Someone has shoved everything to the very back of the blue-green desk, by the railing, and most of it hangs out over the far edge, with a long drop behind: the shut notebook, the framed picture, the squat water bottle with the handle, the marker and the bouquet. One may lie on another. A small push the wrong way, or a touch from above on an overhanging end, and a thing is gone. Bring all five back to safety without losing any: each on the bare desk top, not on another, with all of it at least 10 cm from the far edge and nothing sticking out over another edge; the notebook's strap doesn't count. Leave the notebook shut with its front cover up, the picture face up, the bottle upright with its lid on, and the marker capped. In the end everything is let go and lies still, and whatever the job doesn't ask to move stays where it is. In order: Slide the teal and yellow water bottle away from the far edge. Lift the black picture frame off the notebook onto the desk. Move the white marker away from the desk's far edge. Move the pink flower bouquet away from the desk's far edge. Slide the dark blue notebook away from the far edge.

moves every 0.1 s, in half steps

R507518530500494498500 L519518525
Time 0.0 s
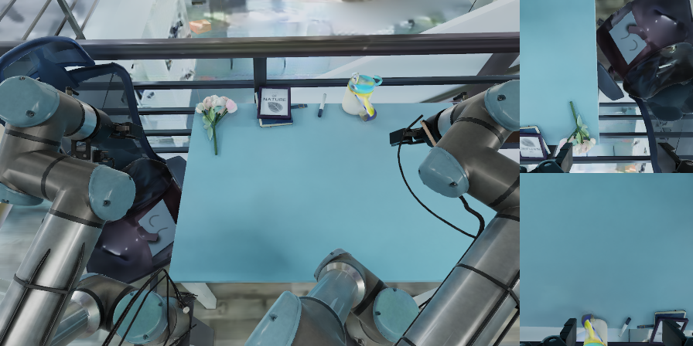C558 R594652365499588547400500498088 L412650369500587549400500500088

R515536559502488498500 L536536550496500500500
R527566605502480496500 L564562589494500500494
R536588640504474494500 L585584618490500500494
R542604666504468492500 L602600640488500501490
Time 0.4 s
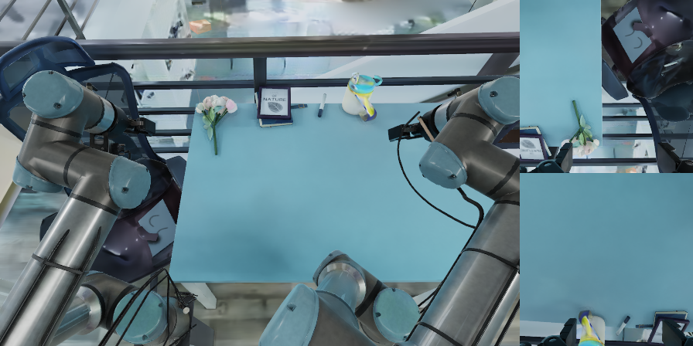C558 R597658376497588548400501491088 L418656378500588548400500500086

R544616682506466492500 L611610653488500501490
R545622690506464492500 L615614659488502501489
R545624694506462492500 L619614663488502501492
R545626696506462492500 L619616663488502501489
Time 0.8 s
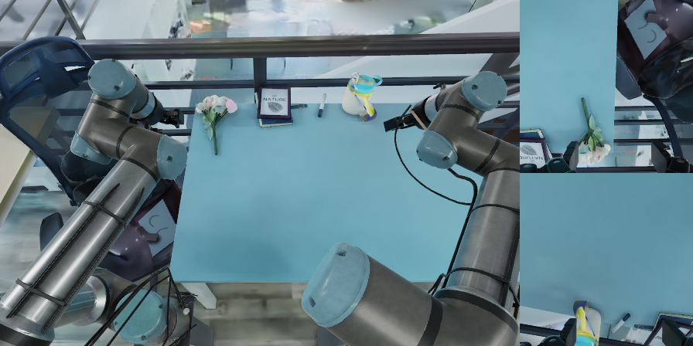C558 R603672398493587549403505476088 L432669397500590543400500500077

R547624696506462490500 L619616663488500501491
R547624696506462490495 L621616663488500499489
R547624696506462490495 L621616663488500499491
R547624698506462492494 L622616665488500499489
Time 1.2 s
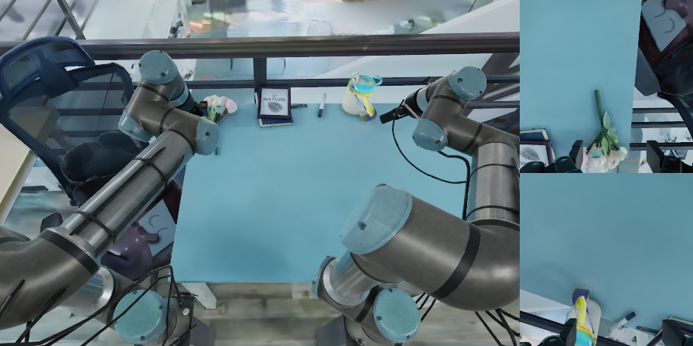C558 R608687421488586549408510462086 L446683416500593538400500500068

R547624698506462492490 L622618665488500501492
R547626698506462492500 L622618665488502501490
R547626698506462492500 L622618665488502501492
R547624694506464492500 L622618665488502501490
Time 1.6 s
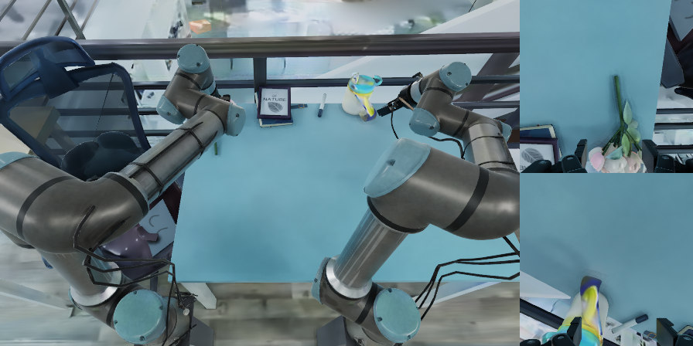C558 R614701445484586549416514448078 L460697436500594533400500501060

R547622690504464492500 L621618663488500501492
R540608668504468492500 L621618663488500499490
R535596649504472492500 L619620663488500501492
R523570603502480494500 L619620663488500499490
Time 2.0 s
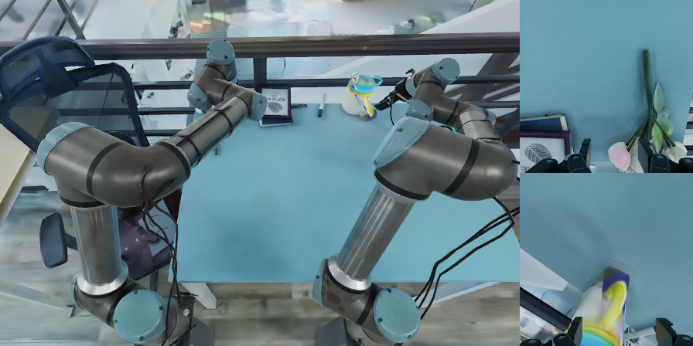C558 R619713464480585548423517438077 L473709453500596529400500501053

R515546567502486496500 L619620663486500501492
R508528538500492498500 L619618659486502501490
R503514518 L617616657488502501492
R500508508 L604604637488502501492
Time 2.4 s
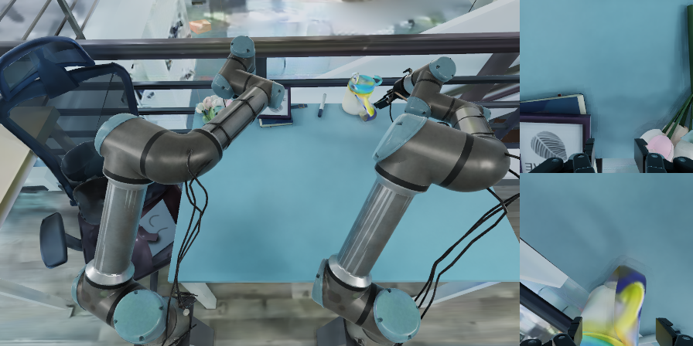C558 R621718472479585548427519434077 L488724475500597523400500501044

R498504504 L592594622490500500494
R498504502 L564568585492500500500
L542546552
L523526527
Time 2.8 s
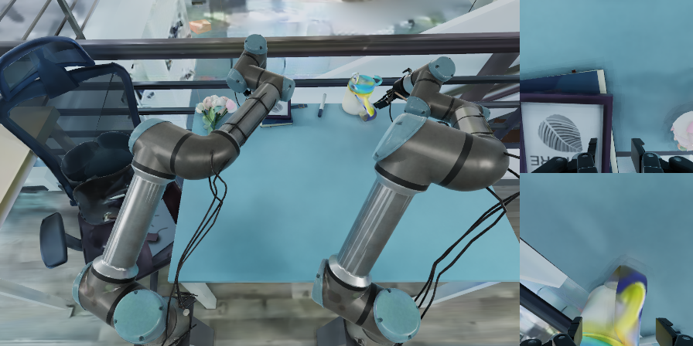C558 R621719472479586547427519434077 L497733487500598520400500501039

L513514511
L506508506
L504506502
L504504500
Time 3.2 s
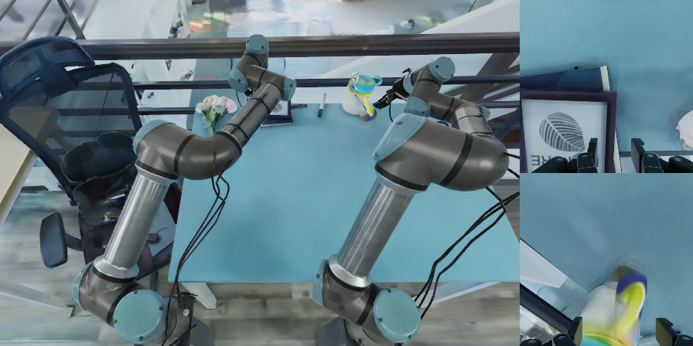C558 R621719472479586547427519434077 L498734488500598519400500501039

hold
hold
hold
hold
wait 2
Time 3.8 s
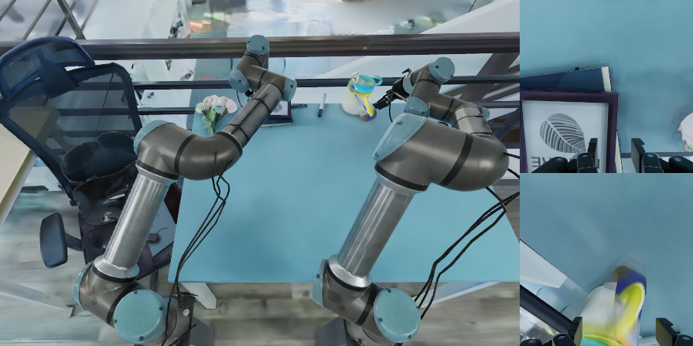C558 R621719472479586547427518434077 L498735488500598519400499501039

hold
L498496502
L498494502
L500494502
L500494502
L500496502
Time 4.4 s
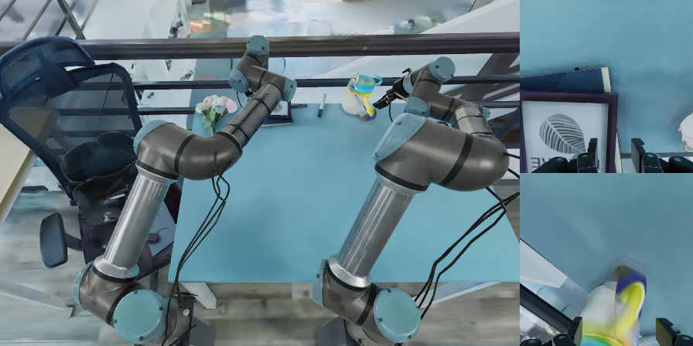C558 R621719472479585547427519434077 L498735488500598519400500501039

hold
hold
hold
hold
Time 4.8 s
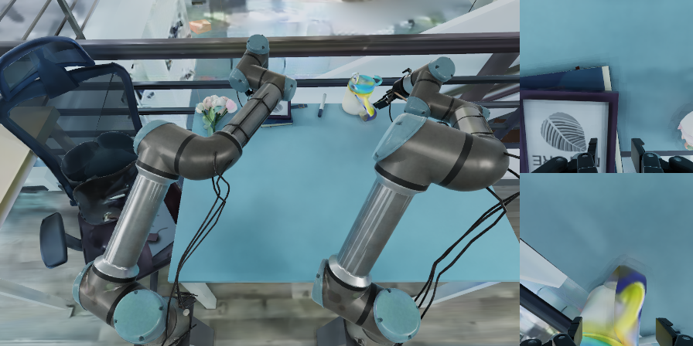C558 R621719472479585547427519434077 L498734488500598519400500502039

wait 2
R484514495500510500500 L498524500494504500500
R467530487500520500500 L498546502490506500500
R462552500500520500500 L500562502490506500500
R461568514500516500500 L500572502492504500500
R467578528500510500500 L500564502494504500500
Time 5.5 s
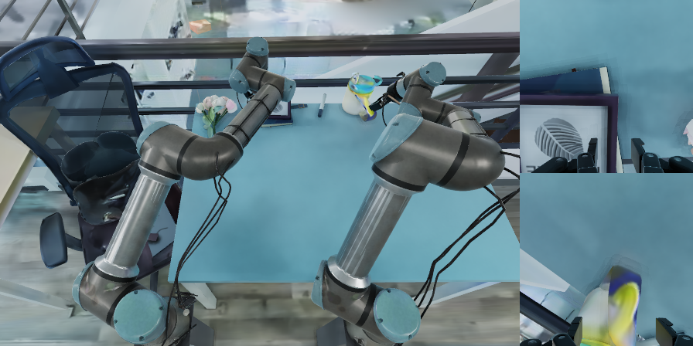C558 R617723472483585549423519440077 L498739489500599516400500504039

R472588537 L500556502
R478580535 L500546504
R483566533 L500540504
R487554527 L500530502
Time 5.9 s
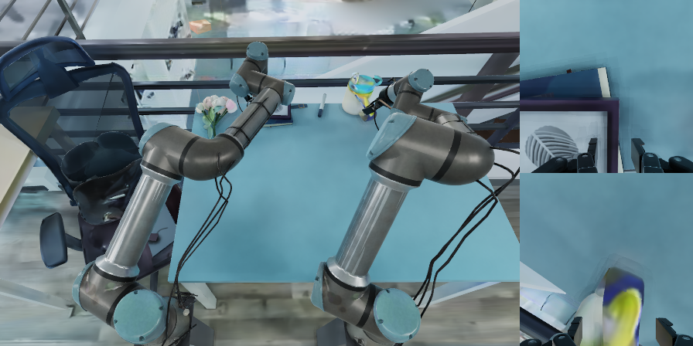C558 R615732476483585549422519441077 L498745489500599515400500505039

R489544523 L502522502
R493532516500500502460 L502516500
R494524510500500502460 L500514500
R496516506500500500460 L500510500
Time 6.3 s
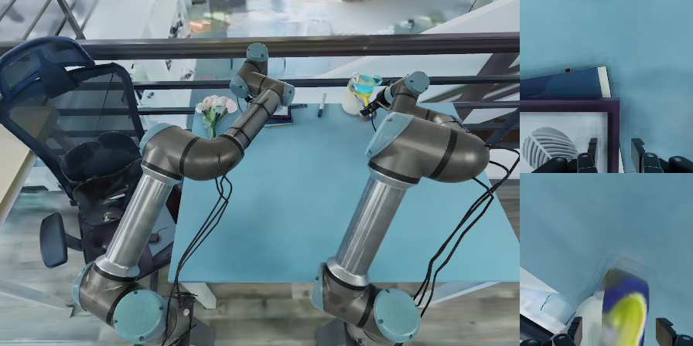C558 R614736479483585549422519441070 L498746489500599515400500505039

R496510504 L500510498
R496508502500500500460 L500508498
R496506502500500500460 L500506498
R496506500500500500460 L500504500
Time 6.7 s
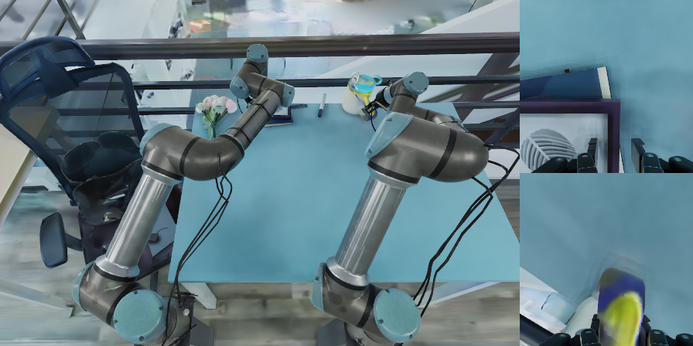C558 R614736479483585550422519441041 L498747489500599515400500505039

R498506500500500500460
R498506498500500500460
R498504498
R498504498 L500496500
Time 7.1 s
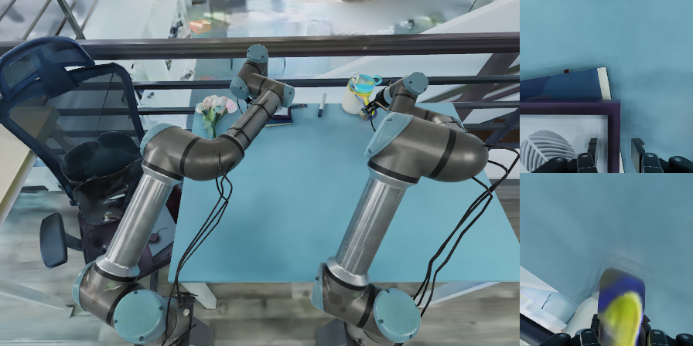C558 R614736479483585550422519441041 L498747489500599515400500505039

R498504498
R498504498
R498504498
R501500484 L500498500500498500461
R505494470 L500498500500498500461
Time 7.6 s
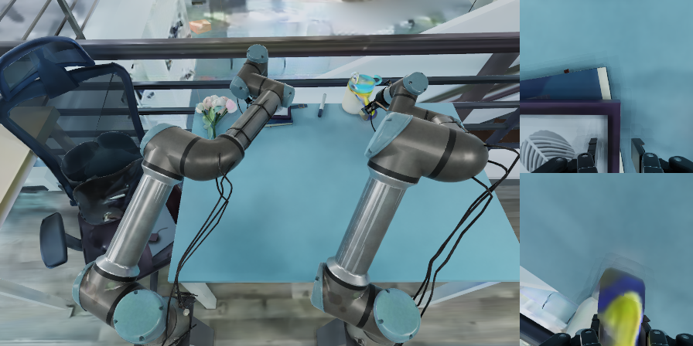C558 R614736479483585550422519441041 L498747489500599515400500505039

R509494442 L500498500500500500461
R516492419
R524490403 L500496500500500500470
R525492393 L500496500500500500485
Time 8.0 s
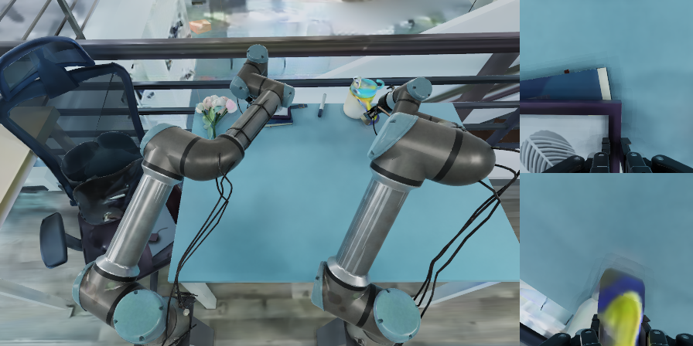C558 R615736471483585549422519441041 L498748489500599514400500504014

R527492385 L499478486500500500487
R527494383 L501460472500500500487
R527494381 L499462438502500500487
R527494381 L500470408
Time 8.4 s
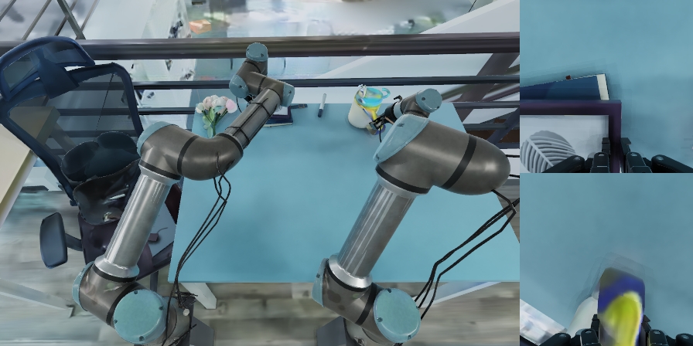C558 R618736457483585549422519441041 L498744486500599514400499504014

R527494381 L500484378
R529496381 L497494354500498498490
R527496385 L497502340
R525498389 L496506332
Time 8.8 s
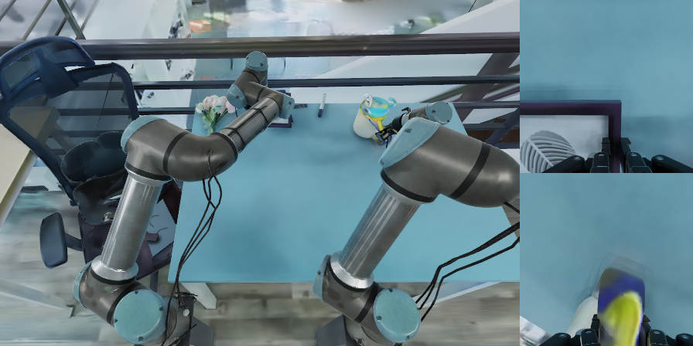C558 R622736443483585549422519441041 L498742470500599515400500504014

R522500403 L496508328
R518500417 L496508326
R513500441500500500535 L496508326500498500490
R508500462500500500535 L494508326
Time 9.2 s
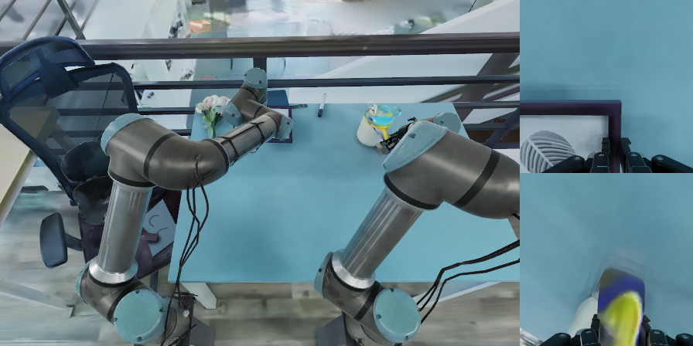C558 R624736433483585549422519441041 L497743449501599514400500503014

R505498478500500500535 L494508326
R503498488500500500535 L494508326
R502498494500500500528 L494510326
R502498496500500500512 L494510326500498500490
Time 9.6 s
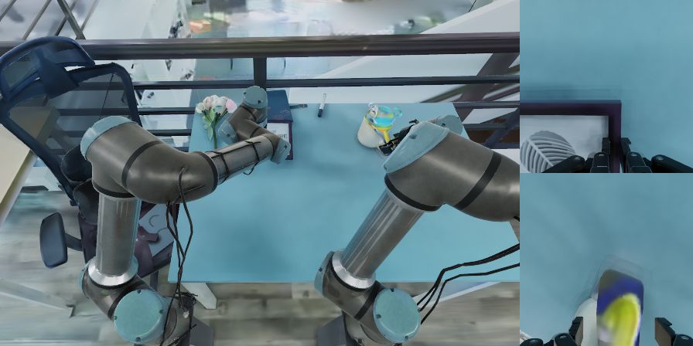C558 R624736431483585549422519441076 L496744429500599515400500502014

L494510326
L494510326
L496508326
L496508326502498500490
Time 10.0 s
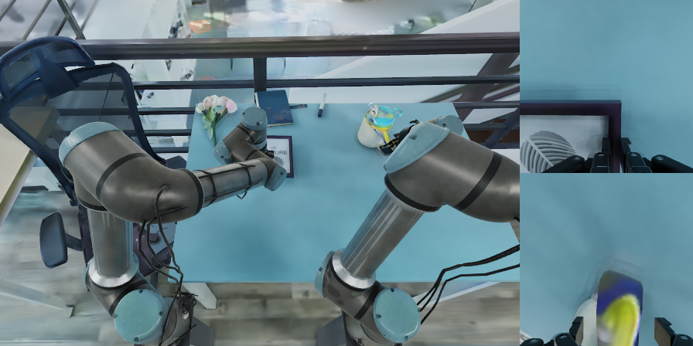C558 R624736431483585549422519441075 L496745410500599514400500502014

L494508326
L494510326
L495510338
L495512352500498500490
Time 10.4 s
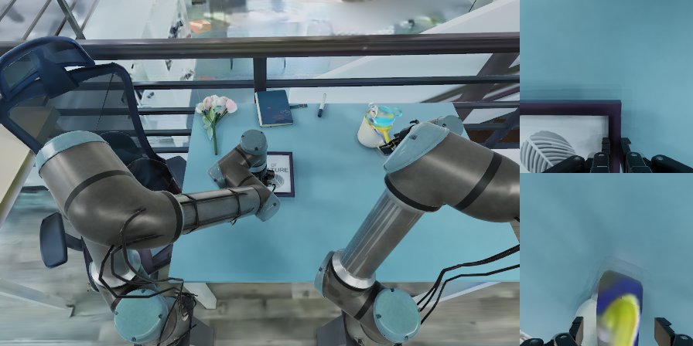C558 R624736431483585549422519441075 L495745387500599515400500501014

L494522374
L495532394
L497536424
L498538448
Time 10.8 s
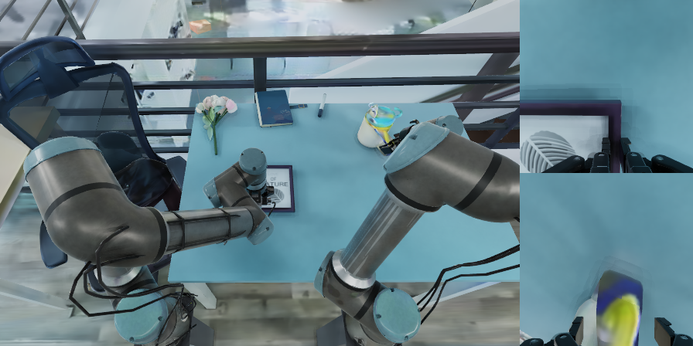C558 R624736431483585549422519441075 L495748374500599515400500500014

L499528470
L499520484
L500514492500500500525
L500510496500500500525
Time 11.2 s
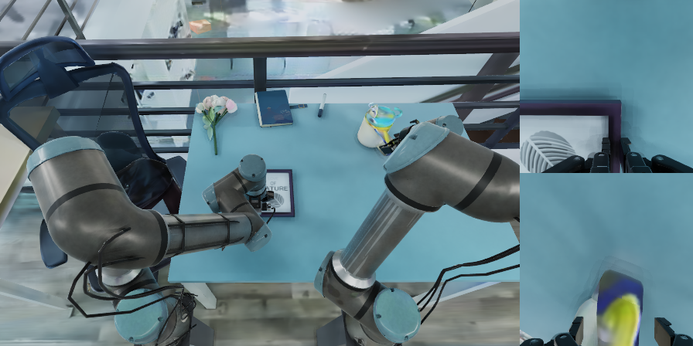C558 R625736431483585549422519441075 L495751372500599515400500500014

L500508498500500500525
L500506498500500500525
L500506498500500500522
L500504498500500500506
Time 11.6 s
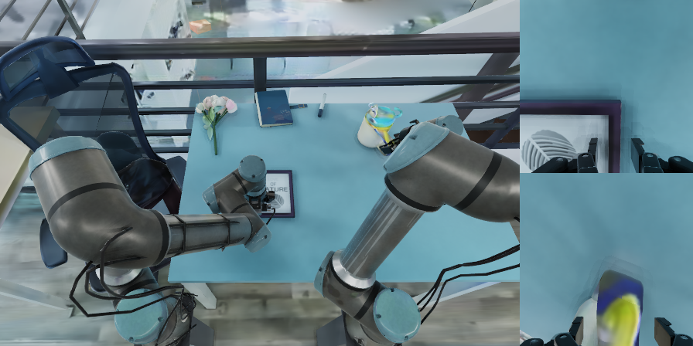C558 R624736431483585549422519441075 L495751372500599515400500500039

hold
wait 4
R503476486 L500470496
R509452474 L498440492
R512418457 L483420517500498500500
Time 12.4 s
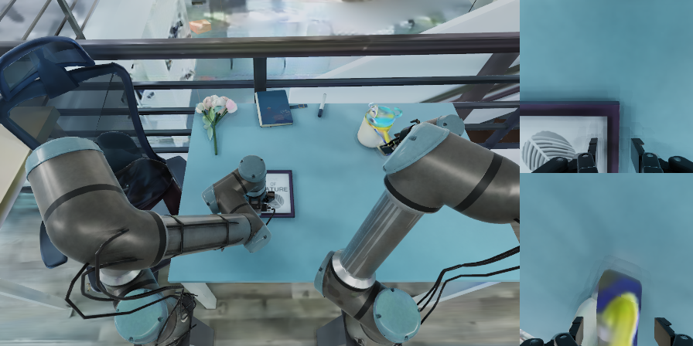C558 R625734430483585549422519441075 L495749371500599515400500500039

R516392447 L468408543
R504366466498510502500 L442428593502494500500
R491348484494518502500 L420450632502492500500
R471332519490526504495 L403470663504490500500
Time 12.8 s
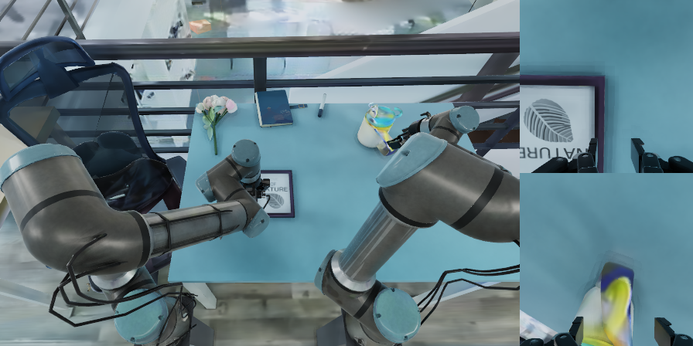C558 R626720426484586549420518443075 L489740380500599516400500498039

R454322546488532505495 L390484681504488500500
R430336581486536505492 L385494691504488500505
R411352606486538505490 L381496696504488500505
R392388629484544505493 L379498698504488500506
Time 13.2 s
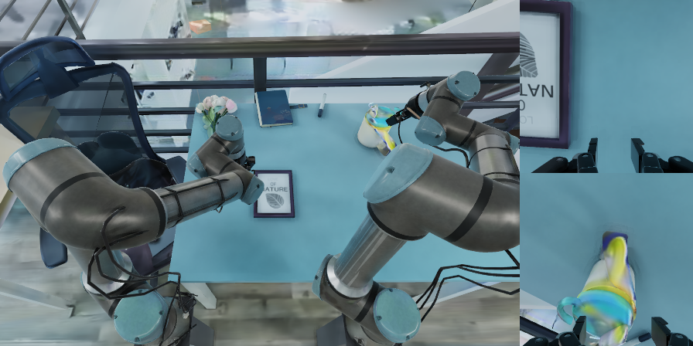C558 R618700434489588546412513454069 L476739402499598517400500493040

R378420646482548507494 L379500700504488500506
R369452656482548507494 L381500696504490502505
R363474662482548507500 L383500692502490502500
R359490667482546507494 L397500667502492502500
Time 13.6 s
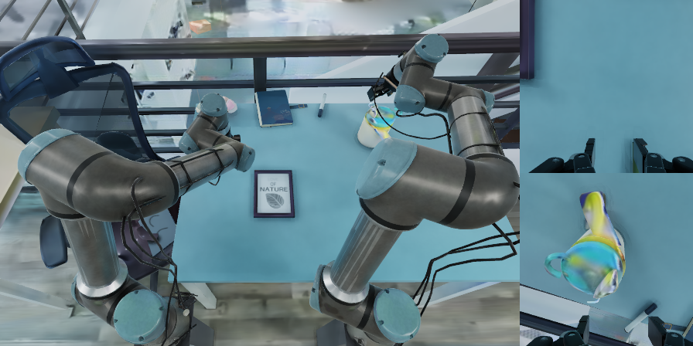C558 R604693452495591541404508471063 L462739426498598519401500489045

R359500669482546507494 L411500646502492500500
R361524664482548507493 L437500601502494500500
R365548660482550507493 L459500566
R378588642482550507493 L476500535
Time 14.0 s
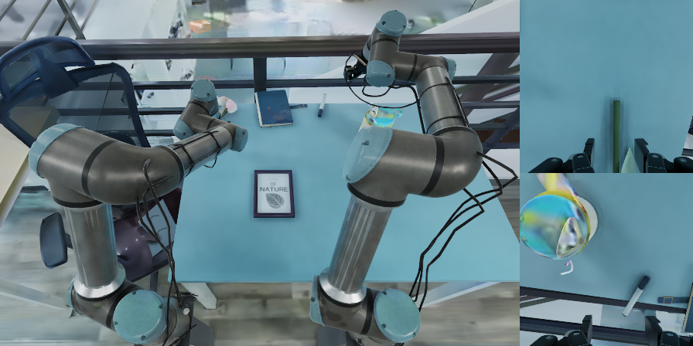C558 R589694470499594535401504488059 L454739439497598520401500486046

R390622627482548505494 L487500519
R411656602482544505494 L492500508
R428680583484542505495 L496500504
R443690565484540505495
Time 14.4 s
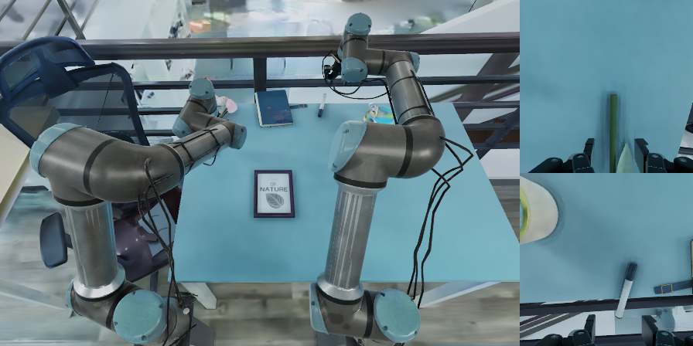C558 R576711486504596527400501509051 L453739441497598520401500486046

R452692552484540505495
R462670542486534505500
R469648533488530505500
R479606523492520502500
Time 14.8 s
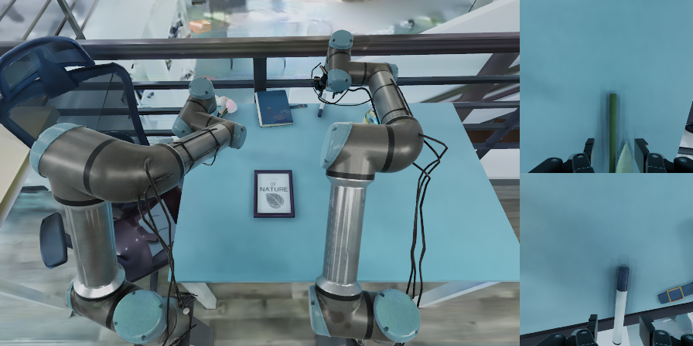C558 R571732492505598521403500524047 L453739441497598520401500486046

R487568515496512502500
R492538506498508502500
R496518504
R498508502
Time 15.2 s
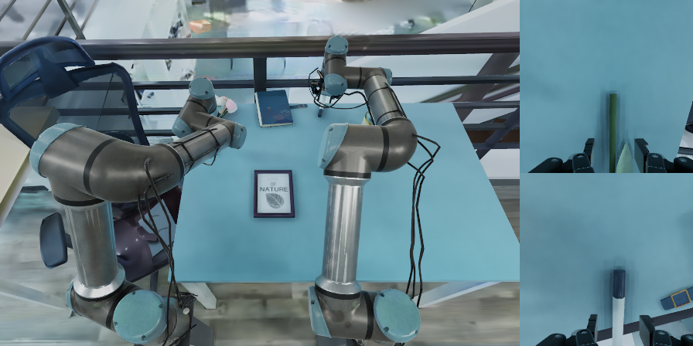C558 R570738493505598519404500528047 L453739441497598520401500486046

R500504502
hold
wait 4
R500520508 L498520508
R499542516 L495542514
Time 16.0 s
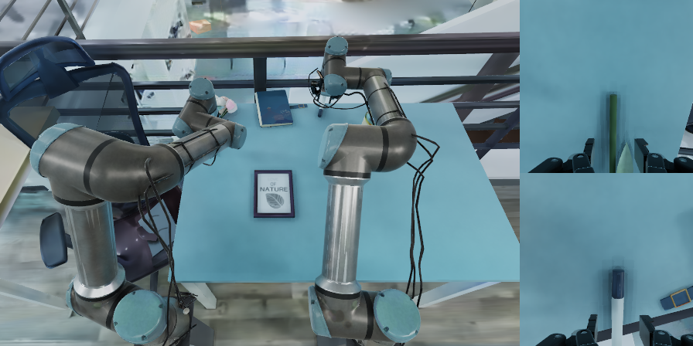C558 R570739493505598519404499529047 L453739441497598520401500486046

R501562520500502498500 L493562518
R501576522 L493578520
R501570518 L493572518
R501562514 L495564514
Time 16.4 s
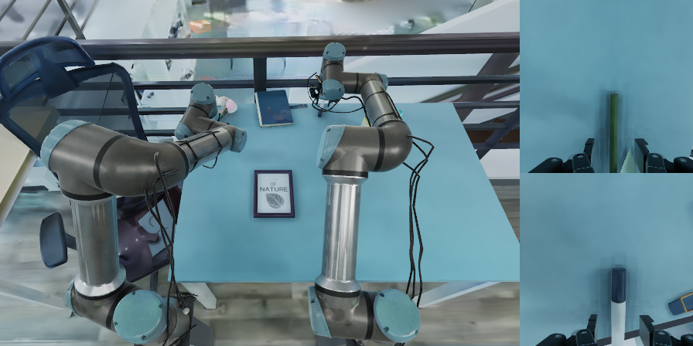C558 R570747496506598519404500529047 L452747443497598520401500486046

R501550512 L495552512
R500542510 L496544510
R500530506 L496532506
R498520504 L498522504
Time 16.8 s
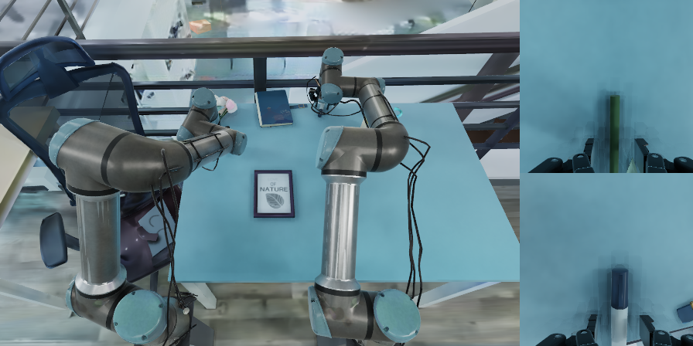C558 R570753497506598519404500529047 L452752444497598520401500486046

R498512502500500500460 L498514504500500500460
R498506500500500500460 L498510502500500500460
R498502500500500500460 L498508502500500500460
L498504502
